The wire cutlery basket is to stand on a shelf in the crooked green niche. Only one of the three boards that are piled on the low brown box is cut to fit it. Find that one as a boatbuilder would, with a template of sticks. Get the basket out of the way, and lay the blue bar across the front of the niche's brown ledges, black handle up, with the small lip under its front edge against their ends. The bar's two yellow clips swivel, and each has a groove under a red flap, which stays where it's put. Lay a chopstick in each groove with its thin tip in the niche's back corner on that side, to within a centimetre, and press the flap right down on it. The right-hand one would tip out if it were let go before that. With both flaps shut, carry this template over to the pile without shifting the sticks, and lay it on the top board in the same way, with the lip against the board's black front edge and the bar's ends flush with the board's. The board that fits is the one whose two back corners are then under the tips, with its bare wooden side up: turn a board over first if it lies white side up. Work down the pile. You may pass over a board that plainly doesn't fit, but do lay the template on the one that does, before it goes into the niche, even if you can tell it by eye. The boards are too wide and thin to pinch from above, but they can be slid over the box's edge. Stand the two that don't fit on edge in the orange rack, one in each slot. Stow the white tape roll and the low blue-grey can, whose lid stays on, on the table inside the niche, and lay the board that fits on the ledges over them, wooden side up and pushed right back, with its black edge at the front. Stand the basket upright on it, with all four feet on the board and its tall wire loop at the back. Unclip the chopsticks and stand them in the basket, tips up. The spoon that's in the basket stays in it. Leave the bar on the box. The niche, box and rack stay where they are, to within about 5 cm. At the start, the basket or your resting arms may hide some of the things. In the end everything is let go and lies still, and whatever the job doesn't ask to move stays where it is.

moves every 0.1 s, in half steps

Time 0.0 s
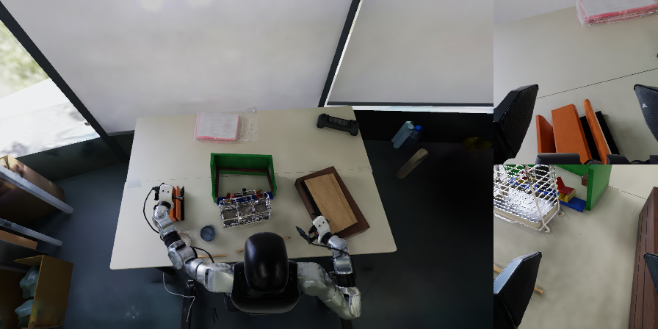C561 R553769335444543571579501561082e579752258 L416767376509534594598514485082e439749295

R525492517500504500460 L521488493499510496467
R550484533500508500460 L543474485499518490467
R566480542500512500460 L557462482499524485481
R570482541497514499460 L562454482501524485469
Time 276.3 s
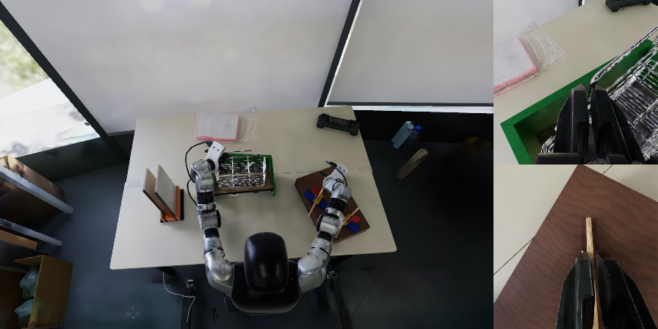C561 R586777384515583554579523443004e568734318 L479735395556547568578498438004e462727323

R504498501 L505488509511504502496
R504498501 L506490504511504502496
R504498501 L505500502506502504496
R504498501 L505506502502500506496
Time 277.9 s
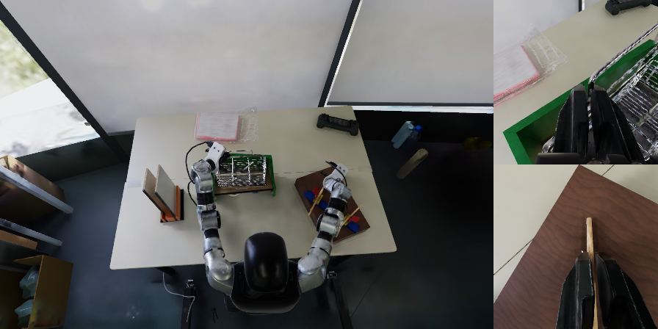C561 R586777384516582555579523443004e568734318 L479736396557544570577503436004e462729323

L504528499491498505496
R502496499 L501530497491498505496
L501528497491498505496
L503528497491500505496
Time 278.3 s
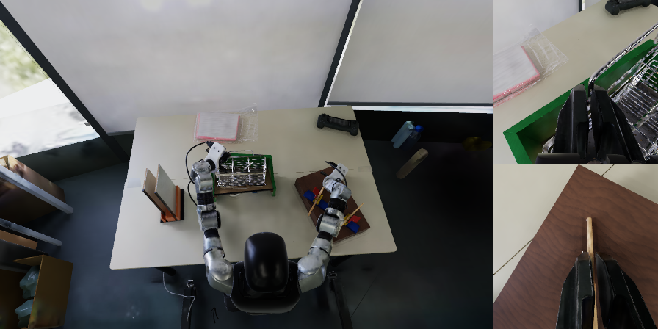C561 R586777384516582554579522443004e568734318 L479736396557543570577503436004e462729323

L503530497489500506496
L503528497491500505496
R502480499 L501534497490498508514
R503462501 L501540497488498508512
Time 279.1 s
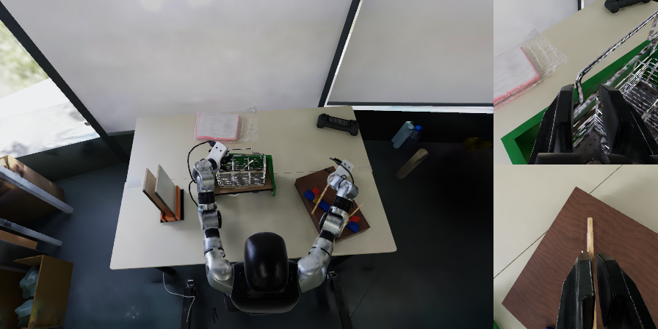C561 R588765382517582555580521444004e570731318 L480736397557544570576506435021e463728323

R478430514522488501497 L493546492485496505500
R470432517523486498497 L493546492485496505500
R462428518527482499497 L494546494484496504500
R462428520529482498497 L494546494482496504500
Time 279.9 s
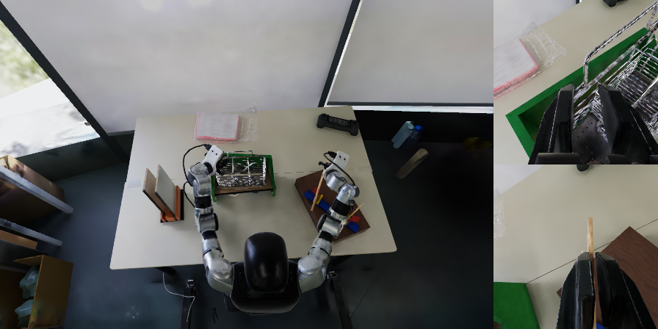C561 R577744387506563577590530468004e570733318 L476736391557547567576503435021e459732321

R457424517529480498497e511488496 L463494456499496496500
R459428517529482498497e513486495 L469486462502498495500
R455426516530482500497 L476466468515500488500
R453426517530480500497 L478460468524500483500
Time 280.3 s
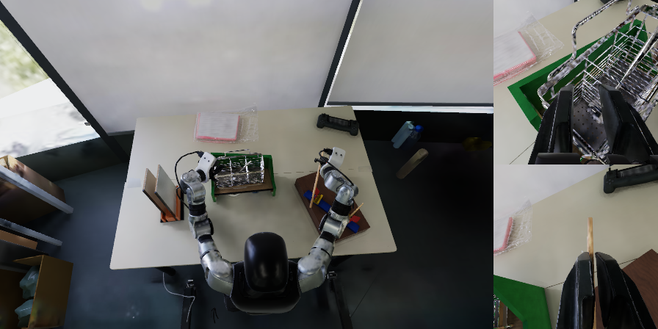C561 R570734389498550586593532483004e571732317 L470736384559543568576499435021e454737317

R462430513527484499497 L481462471524500483500
R462424512529486498497 L482460466526502482500e473526471
R461422510529488498497 L480460461527504482500e471528466
R460426508529490498497 L481464460526504482500
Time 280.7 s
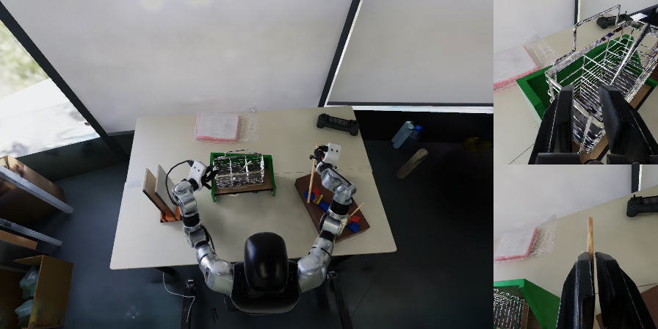C561 R562722391490537592595532498004e570730318 L466733377563528572576496435021e450745311

R459426504527494499497 L482468451526508484500
R458422500529496498497e492492507 L473476442525508487500
R457422498529496498497e492492507 L473480437523508487500
R453424493530496500497 L473482435524508489500
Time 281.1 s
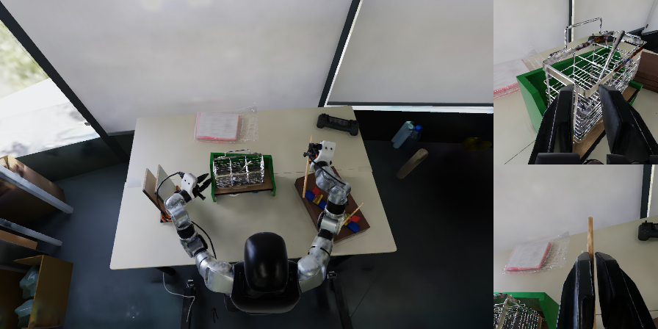C561 R555712391488523596596529505004e568730319 L461732367568513573573496432021e447751304

R450422490530500502497 L473490431522508490500e475528441
R449422488529502503497 L469496426522510490500e474526433
R467440491522502503497 L483488447519510493500
R468440488522504503497 L495480474514506497500
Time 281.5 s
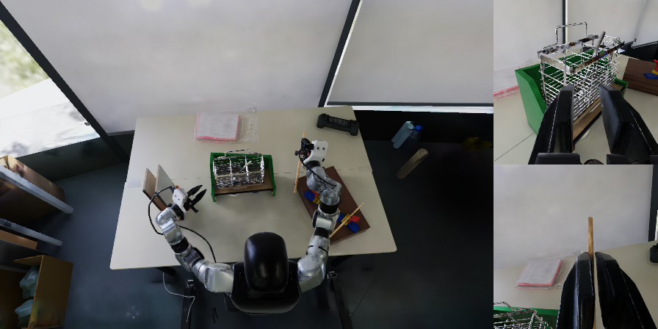C561 R547702390488510599596528509004e564729322 L455733357571502571571496429021e444756294

R461434486524506502497 L502484493507502502500
R452424483529506503497 L504492499
R473444489522508503497 L504496499e484492485
R469446492523508500497 L504496499e481490481
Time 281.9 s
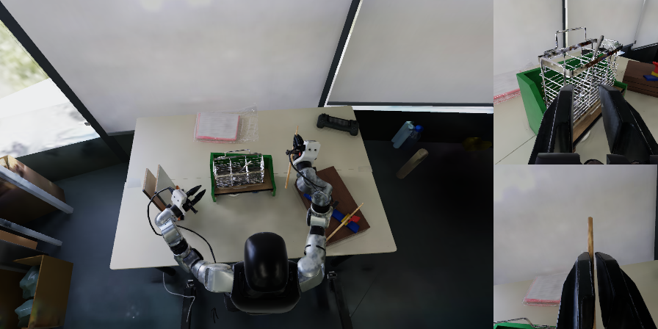C561 R539693387490497599596527511004e559729324 L455732356571501571571497429021e443756293

R459440493527508499497 L506494500
R453436493529506498497 L507494502
R449442499533506497497 L503496501
R442444504537506495497 L503496501
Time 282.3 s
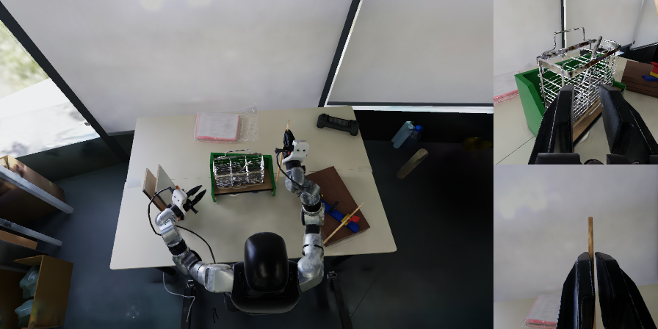C561 R529684387491481598597523513004e553728325 L456732356571500570570497429021e442755292

R458456502530506496497 L503496501
R463466509530506494497 L503496501
R460474514529504492497 L503496501e488492490
R459478517528502490497 L502496499e487490488
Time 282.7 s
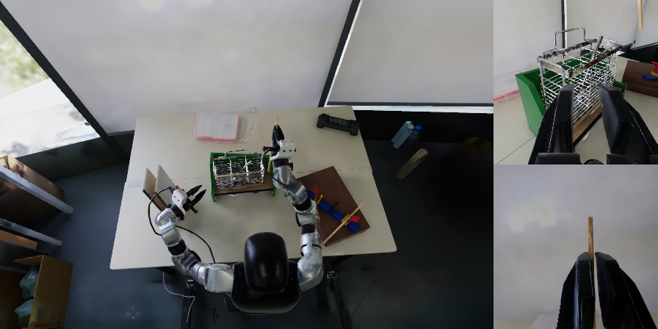C561 R520681389491467594598516515004e549728326 L455732356571501570570498429021e441755291

R478480510521504494497 L504496499
R483478506520502495497 L504496501
R480478505520502495497
R481480507518502496497
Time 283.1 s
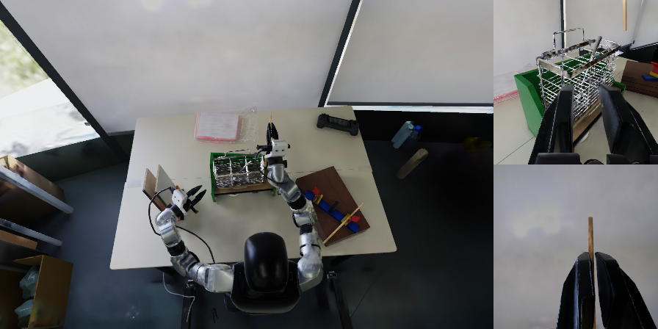C561 R516681391490459591598510515004e547729326 L456732356571500570570498429021e441755291

R484480504516502496497
R488480502516502496497
R488480502514502497497
R488480502514502497497
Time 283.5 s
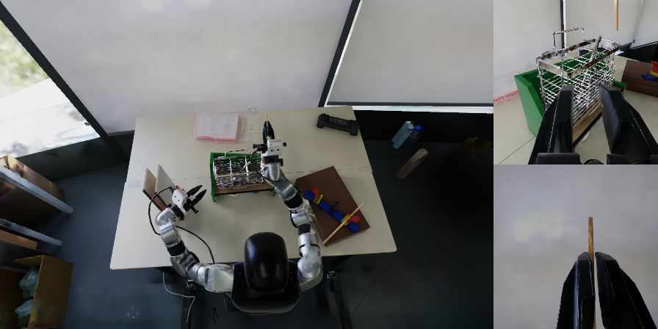C561 R513681393489455589599507515004e545729326 L456732356571501570570498429021e440754291

R488480502514502497497
R493482498513502500497
R499482496509500501497
R502480493507500502497
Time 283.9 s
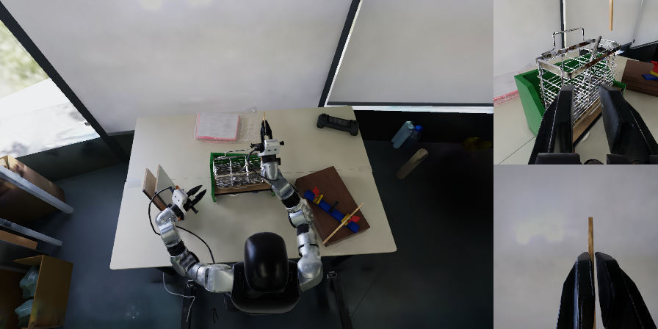C561 R511680394489452587599505516004e544729326 L456732356571501570570499429021e440754291

R502482495
R504484494
R504484494
R504482494
R502484495
R505484496
R504484494
R504484494
R504484494
R502484495
R503484497
R498492507
R492498518503504501497
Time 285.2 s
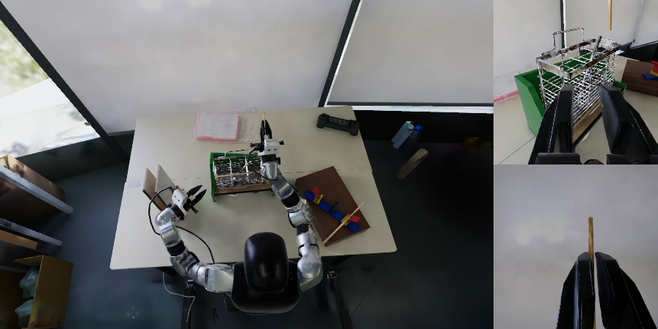C561 R511680394489451587599506515004e543728326 L456732356571501570570499429021e440754291

R488504526
R487508528501504502497
R493518517
R496526506
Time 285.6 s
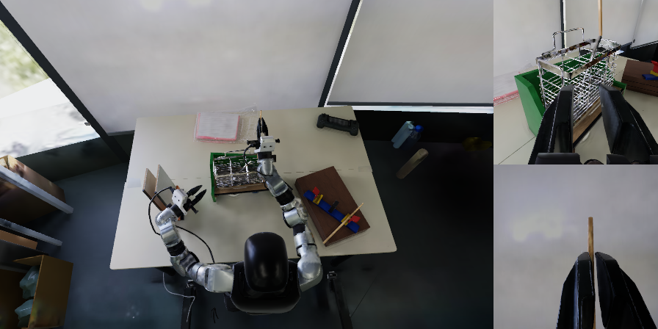C561 R509684399491453588599507514004e539728326 L456732356571501570570499429021e440754291

R498530494
R496534489
R496534482
R495534480
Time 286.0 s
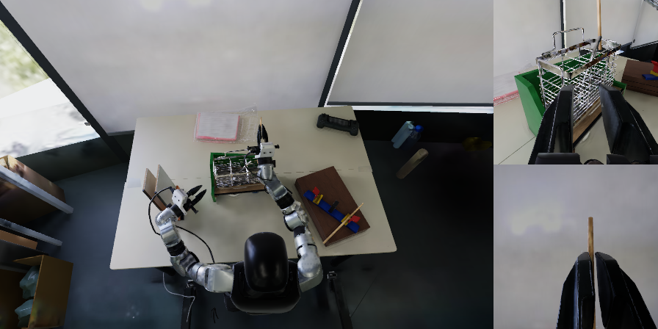C561 R509694398492454588599507513004e540735325 L456732356571501570570499429021e440754291

R492546477
R491554476
R493554475
R494542479506500500497
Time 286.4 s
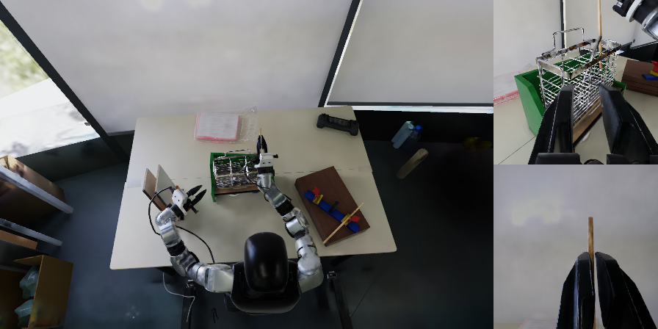C561 R509706396492454588599507513004e542743322 L456732356571501570570499429021e440754291

R493532481506500500497
R493514486506500500497
R496510489
R497510491
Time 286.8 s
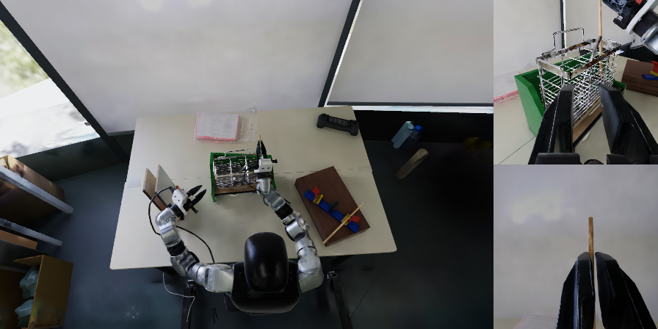C561 R508711394492453588599506512004e542746320 L456732356571501570570499429021e440754291

R497514491
R497512492
R497510492
R498510494
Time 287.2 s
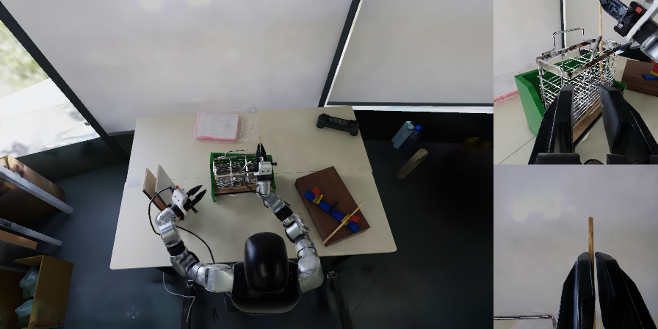C561 R508715393492453588599506512004e542748319 L456732356571501570570499429021e440754291

R498510494
R498510494
R496504495
R496498495
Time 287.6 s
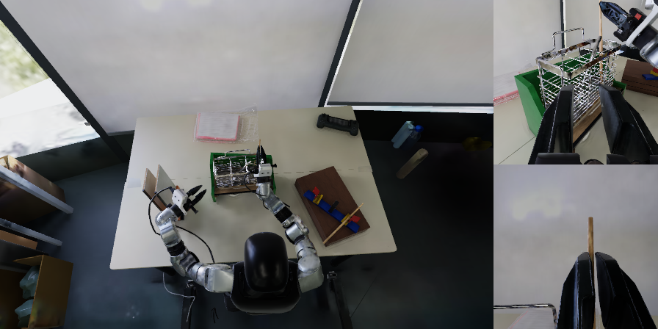C561 R508717392492453588599506512004e542749318 L456732356571501570570499429021e440754291

R497496497
R499496496
R499494496
R497494497
R497492497
R497492497
R497492497
R497492497
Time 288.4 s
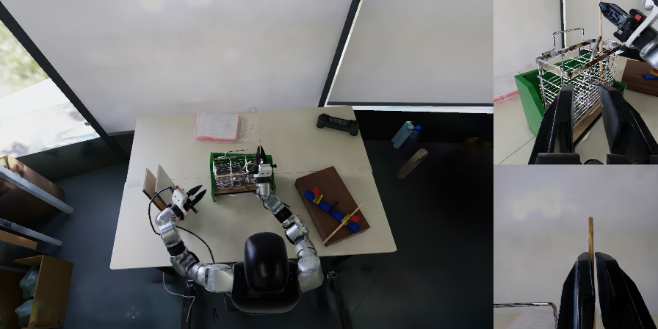C561 R508717392492452588599506512004e542749318 L456732356571501570570499429021e440754291

R499494496
R499494498
R499494498
R500496500
hold
R500496500
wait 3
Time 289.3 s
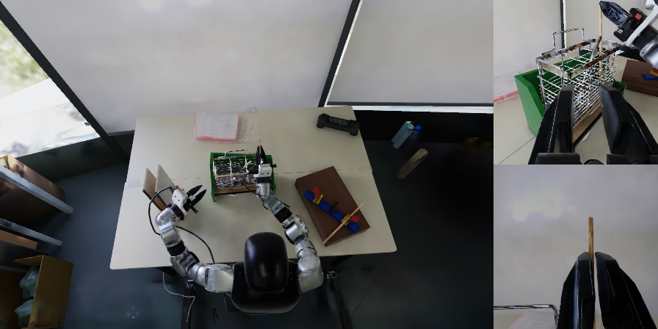C561 R508717392492452587599506512004e542749318 L456732356571501570570499429021e440754291

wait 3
R500504500
R500508500
R500508500500500500519
R500506500498500501519
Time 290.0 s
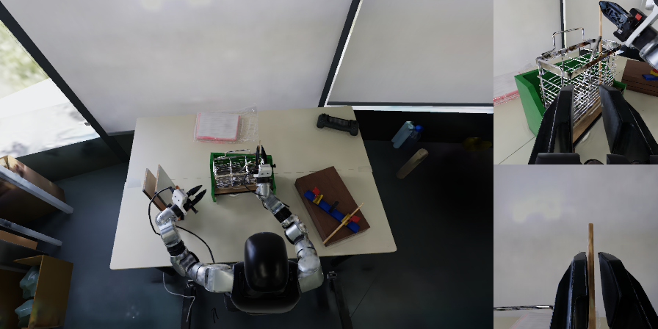C561 R508717392493451587599507512015e542749318 L456732356571501570570499429021e440754291

R500506500498500501512
R500506500
R500506500
R500506500
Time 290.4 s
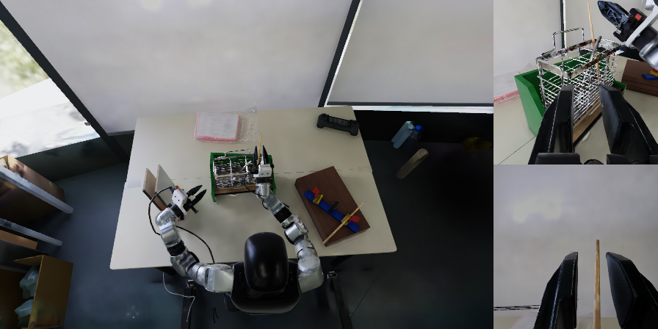C561 R508717392492451587599507512021e542750318 L456732356571501570570499429021e440754291

R503500471
R506496440
R501490438
R500484434
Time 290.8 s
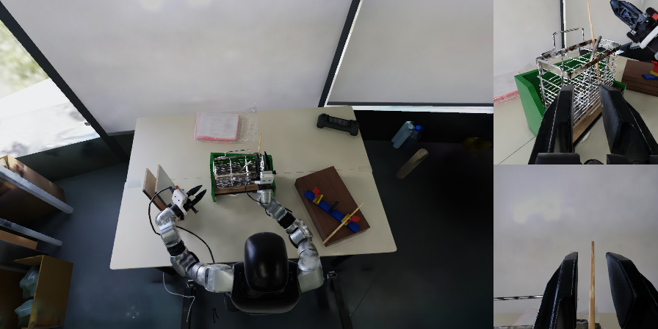C561 R509716384493452587599507512021e547754315 L456732356571501570570499429021e440754291

R507488430500498500500
R507494442
R526504455493496509500
R550518463486496515500
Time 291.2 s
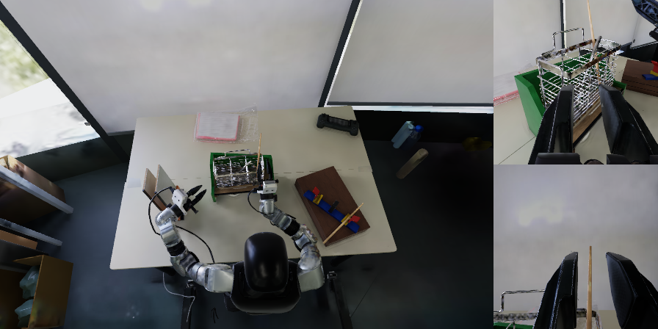C561 R513716374493452588599509513021e552757311 L456732356571501570570499429021e440754291

R549518472486496515500
R551516477488494519500
R562524482485492522500
R570530483483492525500e532526448
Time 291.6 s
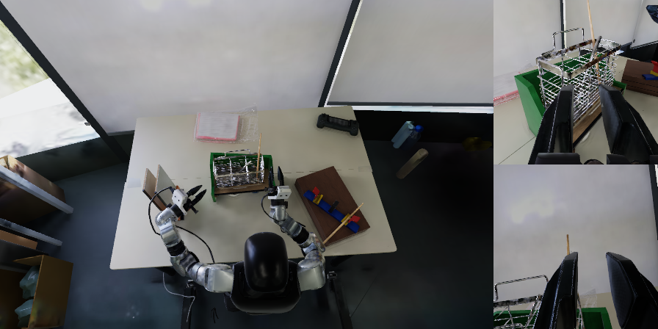C561 R523720370496460591597522514021e559761304 L456732356571501570570499429021e440754291

R570524481484492527500e528522448
R574524482484494527500
R570526483483494525500
R571528485483494523500
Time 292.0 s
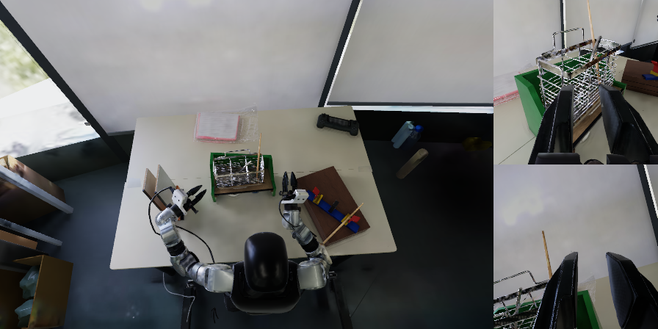C561 R536725367499469595592537513021e564764294 L456732356571501570570499429021e440754291

R573528484483494523500
R574528486481494524500
R573526489480494522500
R575528490479496518500
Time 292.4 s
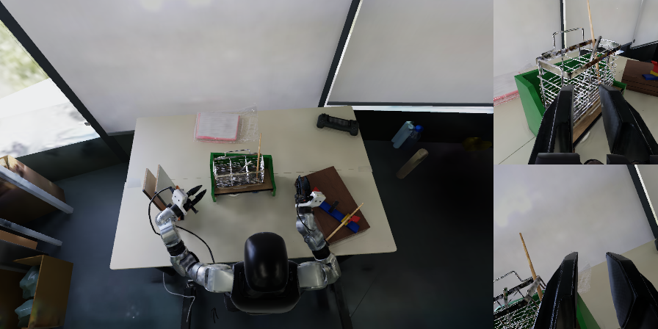C561 R549729365500479598586550511021e571762286 L456732356571501570570499429021e440754291

R576530492476496517500
R577532496476498515500
R578532498473498514500
R583536500471500513500
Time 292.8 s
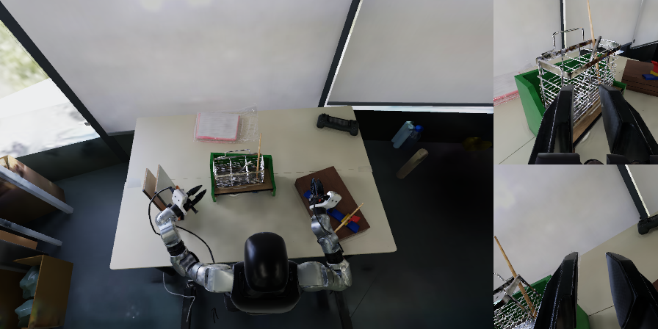C561 R563734364500493600582557504021e578758279 L456732356571501570570499429021e440754291

R557526499480500509500
R557526499479500507500
R566530500477500506500
R583536500470500506500
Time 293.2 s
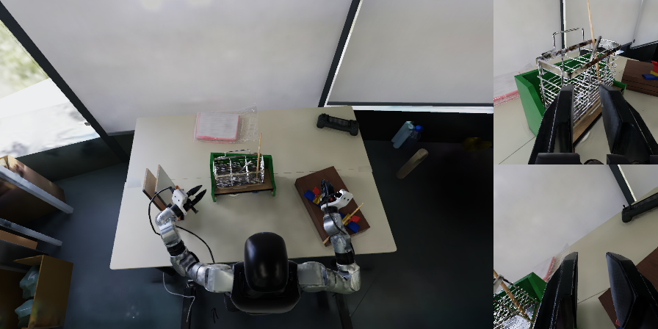C561 R573738365499506600580560497021e583752277 L456732356571501570570499429021e440754291

R559526500479502507500
R561526497479502507500e508488499
R568528495476502509500e508486506
R583532494471502508500
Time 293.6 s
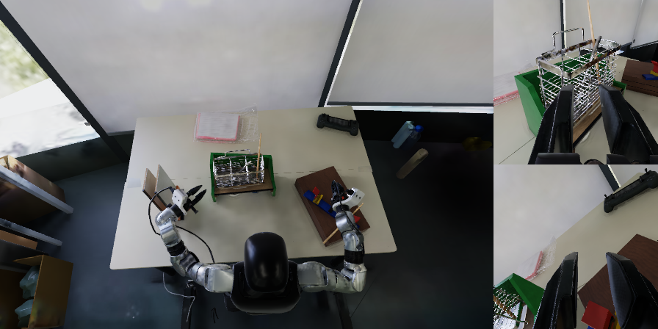C561 R584743365500519598577562488021e585749277 L456732356571501570570499429021e440754291

R583536487467502510500
R581536482467502514500
R567532478473502514500e511478513
R561534470472502516500e506482511
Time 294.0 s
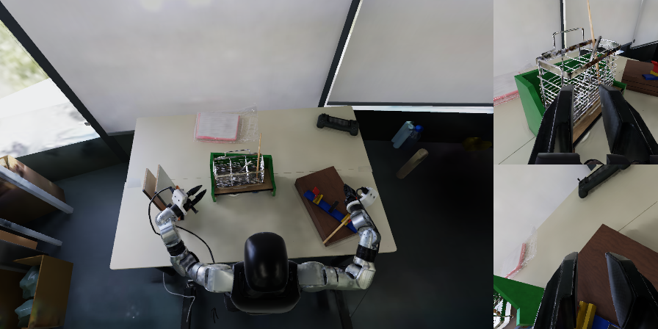C561 R596749363498536593573564477021e588743279 L456732356571501570570499429021e440754291

R562538459470502517500
R552536460473504514500
R541530455476504515500
R532528452479504518500
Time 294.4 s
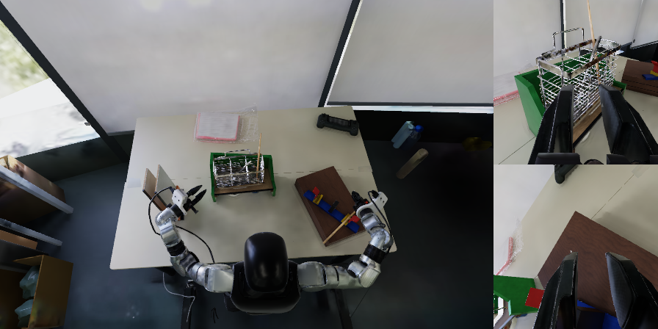C561 R604756357497551586567565464021e589739280 L456732356571501570570499429021e440754291

R532524452479504518500e504484505
R520514467487502511500
R520512472487502507500
R520512472487502507500
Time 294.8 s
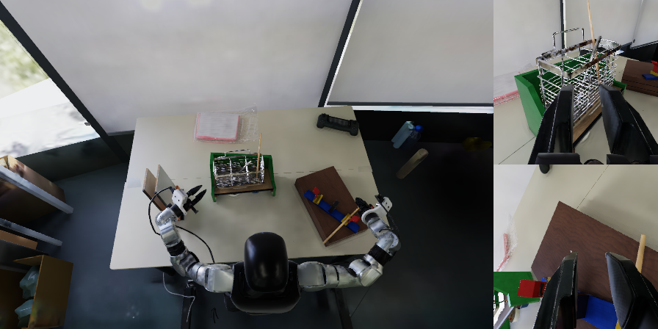C561 R608759352493557582561567458021e590738281 L456732356571501570570499429021e440754291

R520510472487502507500
R516512473487502507500e500494511
R513510478491502505500e500498513
R513508478491502505500
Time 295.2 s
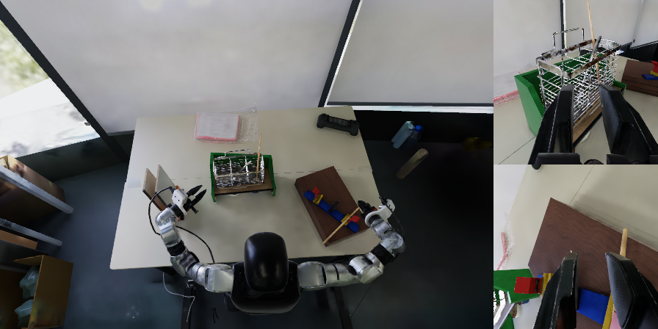C561 R610761349491561579558567454021e590736283 L456732356571501570570499429021e440754291

R514510474489502504500
R512504479491500503500
R509504484493500505500
R506504487
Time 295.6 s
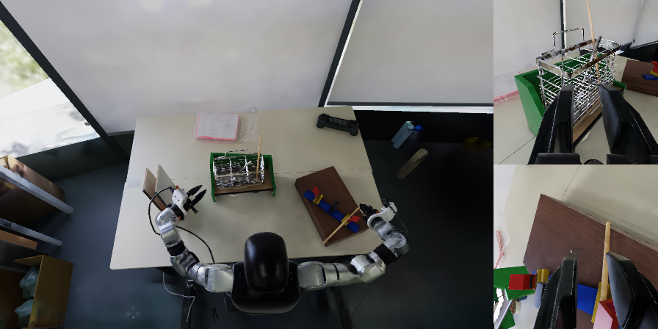C561 R611763347490564576556567451021e590734283 L456732356571501570570499429021e440754291

R505502490
R504496492
R504498492
R504496492
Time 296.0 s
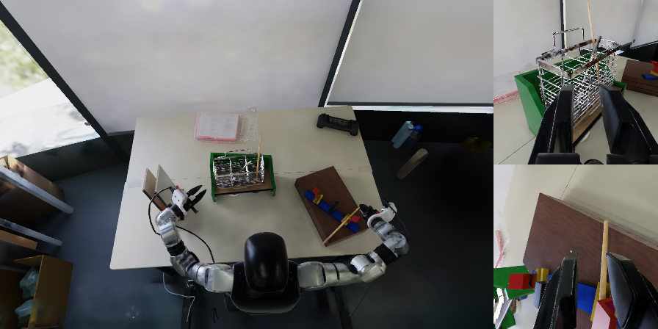C561 R611763346490564576556567451021e590734283 L456732356571501570570499429021e440754291

R504496494
R504496494
R504496494
R504496494
R504494494
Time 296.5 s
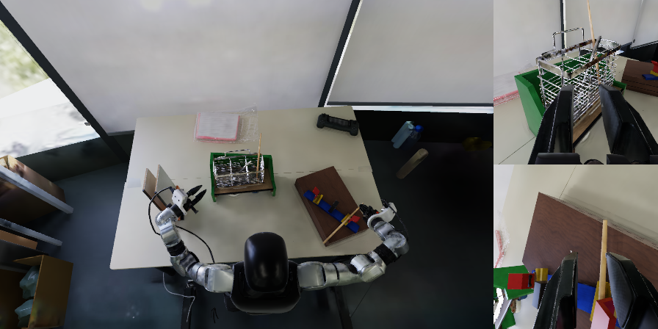C561 R611763346489565576555567451021e590734283 L456732356571501570570499429021e440754291

R504494494
R504494494
R504494494
R507510495501504496500
R506524498501506496500
R503516503503504497500
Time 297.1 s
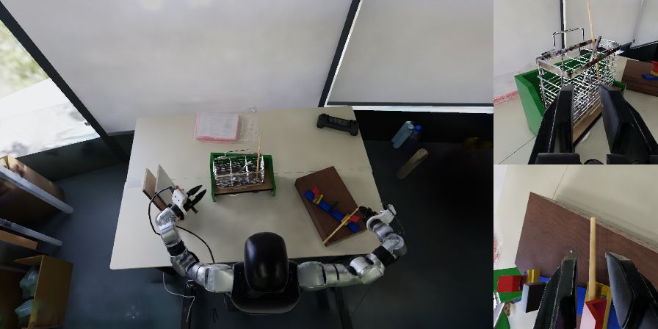C561 R612766346492566575556565449021e590736282 L456732356571501570570499429021e440754291

R501510508
R501514508501502497500
R499518509
R500510506
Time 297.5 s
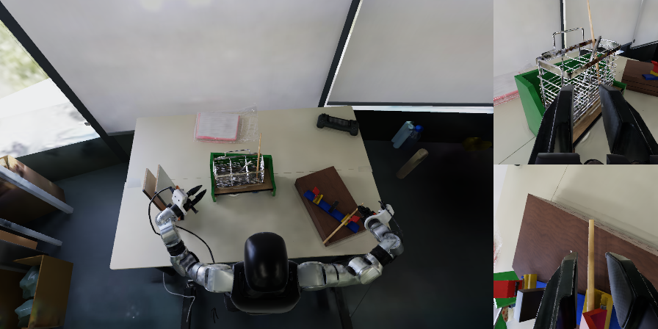C561 R611768347493565576555566449021e590738282 L456732356571501570570499429021e440754291

R500508506
R498512507
R497512510
R497514510
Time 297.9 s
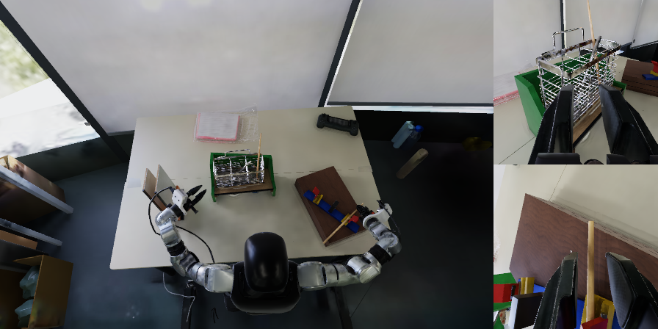C561 R611770349493565576556565449021e589739283 L456732356571501570570499429021e440754291

R500508506
R501506502500500500478
R502502499500502500478
R502500499499502498492
